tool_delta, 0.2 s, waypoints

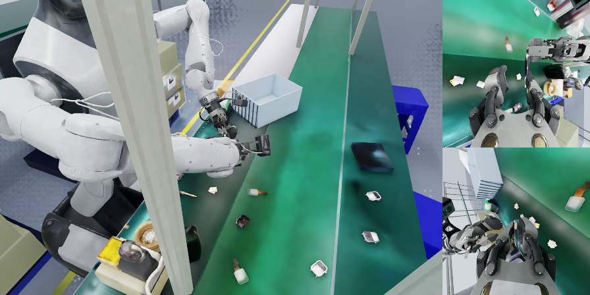R 71 630 670, 33 60 73, 14 73 -67, 9. L 31 620 738, 47 61 -63, -34 -54 -77, 37. Camera 803, 0 67 74, 100 0 0

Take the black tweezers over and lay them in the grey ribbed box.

R513493508503501500491 L496506509499501501501
